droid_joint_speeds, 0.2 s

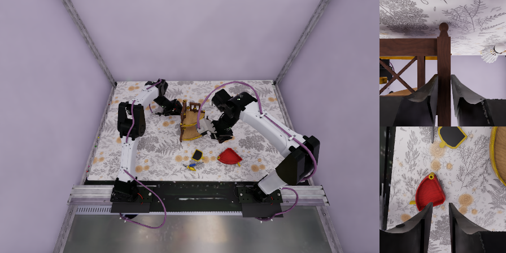R joints 35 92 86 -79 -24 -70, 215 -107 178, -16 39 -91, 96 28 -5, 24. L joints -13 139 118 -68 40 -93, 431 65 80, -14 -63 -77, 98 -20 -1, 18. Camera -121 10 858, 51 2 -86, 1 -100 -2

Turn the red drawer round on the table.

[0.01, -0.43, -0.72, 0.35, 0.18, 0.34, 0.71, 0.00, 0.00, 0.00, 0.00, 0.00, 0.00, 1.00]
